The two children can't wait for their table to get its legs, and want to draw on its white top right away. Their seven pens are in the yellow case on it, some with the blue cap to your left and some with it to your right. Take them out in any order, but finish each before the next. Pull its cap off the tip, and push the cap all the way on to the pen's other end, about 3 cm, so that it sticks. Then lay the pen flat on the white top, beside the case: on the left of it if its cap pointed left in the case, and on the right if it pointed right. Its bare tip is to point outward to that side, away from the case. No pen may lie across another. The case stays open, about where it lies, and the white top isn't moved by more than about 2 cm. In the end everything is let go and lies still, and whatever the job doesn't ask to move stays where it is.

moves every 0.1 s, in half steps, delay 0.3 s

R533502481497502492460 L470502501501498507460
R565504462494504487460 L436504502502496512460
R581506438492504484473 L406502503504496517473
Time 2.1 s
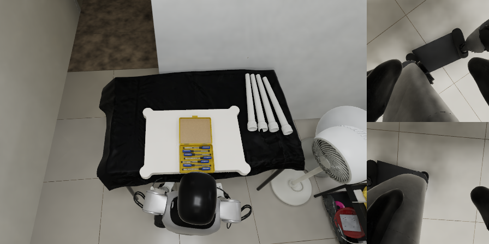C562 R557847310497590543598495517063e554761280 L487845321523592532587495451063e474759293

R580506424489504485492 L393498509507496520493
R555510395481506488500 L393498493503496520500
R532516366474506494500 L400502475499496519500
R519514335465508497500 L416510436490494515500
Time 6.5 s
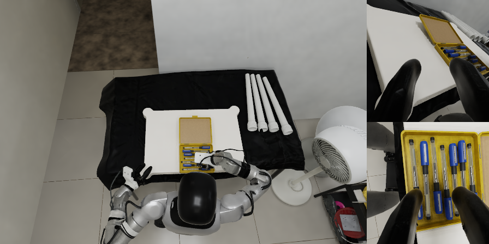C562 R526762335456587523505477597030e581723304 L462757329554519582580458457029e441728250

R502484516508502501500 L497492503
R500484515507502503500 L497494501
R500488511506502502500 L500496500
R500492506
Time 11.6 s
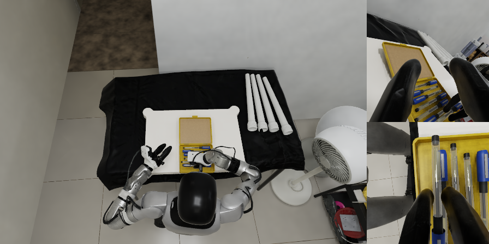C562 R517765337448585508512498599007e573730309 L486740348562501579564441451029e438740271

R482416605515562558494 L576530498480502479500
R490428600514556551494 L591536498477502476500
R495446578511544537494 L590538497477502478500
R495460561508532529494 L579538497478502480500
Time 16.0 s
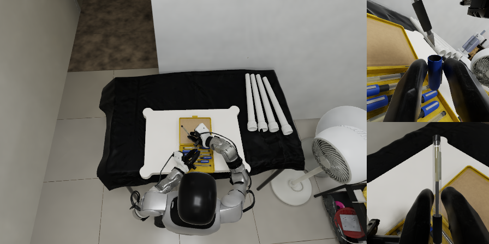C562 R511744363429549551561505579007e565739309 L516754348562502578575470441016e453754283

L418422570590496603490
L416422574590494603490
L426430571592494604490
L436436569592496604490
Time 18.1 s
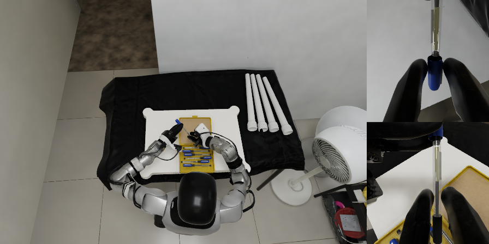C562 R511744362429549551561505579007e565739309 L502732371565500576458583537016e439729304

L497496503
hold
hold
hold
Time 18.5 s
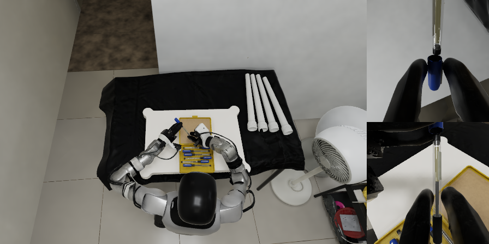C562 R511744362429549551561505579007e565739309 L501732372565499576458583537016e439729304

hold
L500502500500502500490
L502506501498504499490
L503508499
L505508498
L507508494
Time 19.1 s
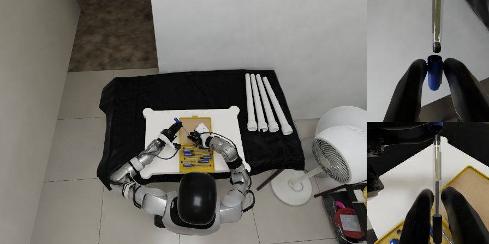C562 R511744362429549551561505579007e565739309 L501732372565499576458582538016e439729304

L509510493
L509512493
L510514491
L507514492
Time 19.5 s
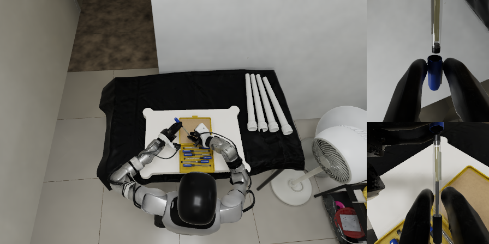C562 R511744362429549551561505579007e565739309 L501731372565498576458582538016e439729304

L505512493
L505510493
L504510495
L504508495
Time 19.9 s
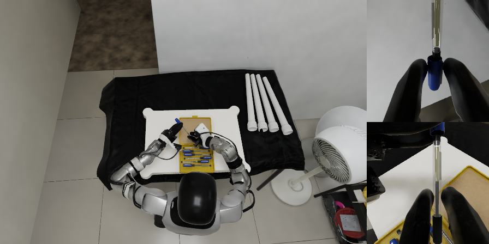C562 R511744362429549551561505579007e565739309 L502732371565498576458582538016e439730304

L504508495
L503506497
L503504497
hold
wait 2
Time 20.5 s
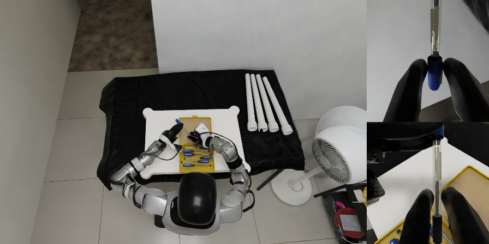C562 R511744362429549551561505579007e565739309 L502733371566499575458583537016e440730304

hold
L506506496
L512510492
L517516485
L520518482
L526520478
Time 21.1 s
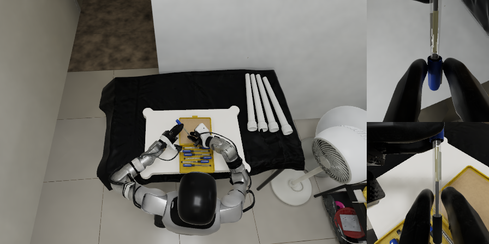C562 R511745362430549551561505579007e565739309 L503734370565499576459583537016e440731304

L529522475
L523518481
L518516483
L510508491
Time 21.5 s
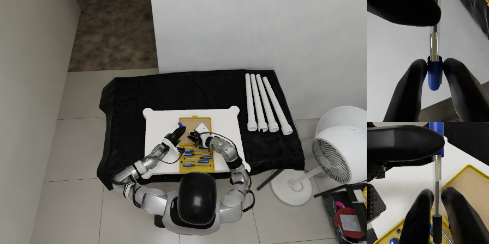C562 R511745362430549551561505579007e565739309 L507737367565499576458583537016e441734303

L501502496
L501502496
L503502497
L503502497
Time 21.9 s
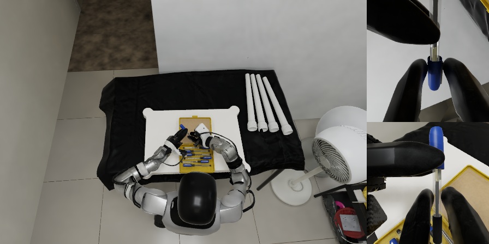C562 R511745362429549551561506579007e565739309 L507738366565498576458583538016e442735303

L503502497
L503502497
L503502497
L503502497
L503502497
hold
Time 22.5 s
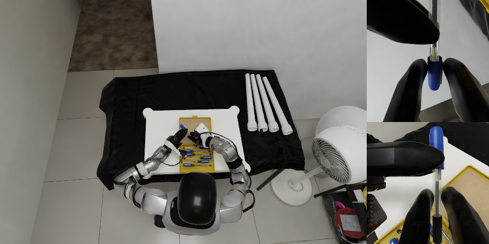C562 R511745362429549551561506579007e565739309 L507738366565498576458583538016e442735303

L500498500500502500514
L499498502500502500514
L487496490500500500511
R501504498 L468492483
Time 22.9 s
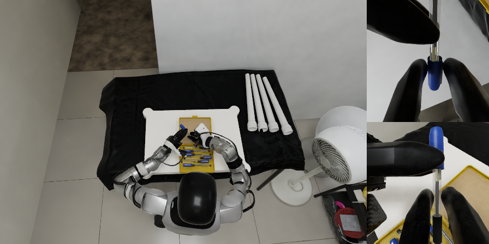C562 R511744362429548551561505579007e565739309 L508738366566499575458583537022e441735302

R518508492496496490494 L468488477493496486500
R533510487495492481494 L475484481484496474500
R560516475491484464494 L478484485472496458500
R576522466486478454494 L476488486464494451500
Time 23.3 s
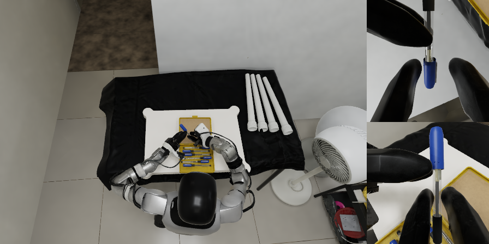C562 R513744362430550551561504579007e568735309 L505739362567501574461586534028e439733299

R601534452482468443494 L477488487452492437500
R618542448481464441494 L477490487447492429500
R625554447482460448494 L477490488443490423500
R622560450485460457494 L477490487441490422500
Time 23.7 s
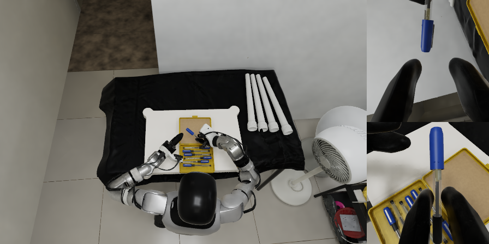C562 R525746357438569539550495587007e575727307 L501738359566500576483598514028e437733295

R615566456494460472494 L477490487441490422500
R605572458500462483494 L476492484441492422500
R598584466509468493494 L476494484442494420500
R584588473514470502494 L476496484443494421500
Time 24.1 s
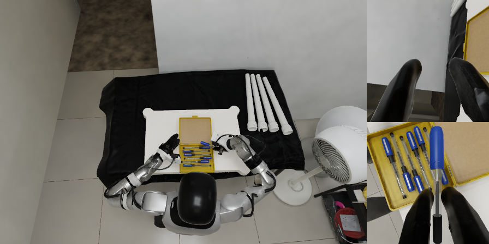C562 R548757347453586519523492597007e585719298 L497737356561499579534590474028e436736287

R568584482514478503494 L478498485442496420500
R554576489513484501494 L479500483441498422500
R535554495507492499494 L480500481441502422500
R527540498503496497494 L480502479439504421500
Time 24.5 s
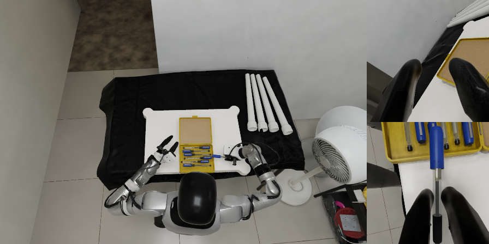C562 R560771342450585514509488599007e588722291 L493737354558499581567557453028e437739281

R520522499 L482502480439504421500
R514516497 L483504478438506423500
R512508496 L486506481442506431500e494488476
R510506497 L488506482447506438500
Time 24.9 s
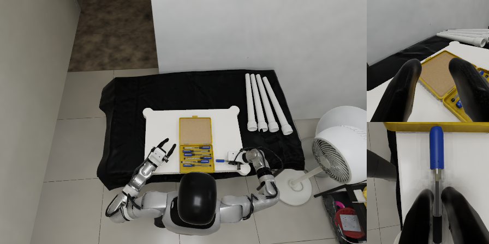C562 R564779342449585515502484599007e588726290 L488738351559499581581494441028e438740274

R510504497499504497514 L491508485456506450500
R508504497498504499512 L493510486463504459500
R508502497498504499508 L495512491477502478500
R507502499 L498512495487502490500
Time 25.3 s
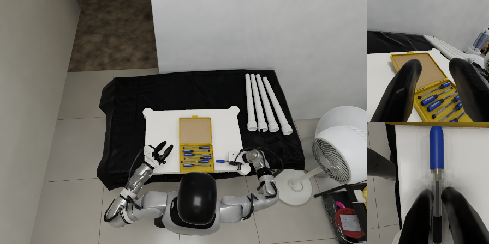C562 R564779342450585515502484599009e588727291 L486738348561500579571454446028e438739271

R506500500 L501512496492502499500
R504500500 L501512496494502500500
L501512496
L501512496
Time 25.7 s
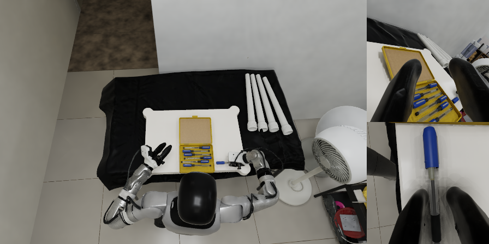C562 R565780341450585515503485599017e588727290 L486738348561500579565443449028e438739270

L499510497
L499508497
L501504498
hold
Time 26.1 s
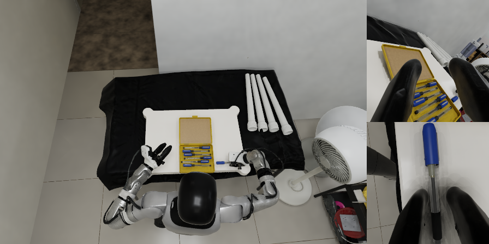C562 R565780341450586515504485599017e588727290 L486739348562501579565442450028e438739270

hold
R487478501
R472456500499500497500
R446438500497498497500
R425436500495496496500
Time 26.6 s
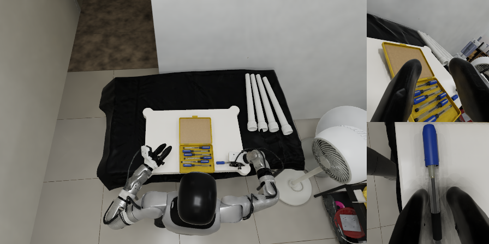C562 R564778341451586515504485599017e588725290 L486740347562502579565442450028e438739270

R396450497491496494500
R375464495490498494500
R356494489486498492500
R354516488485498490500
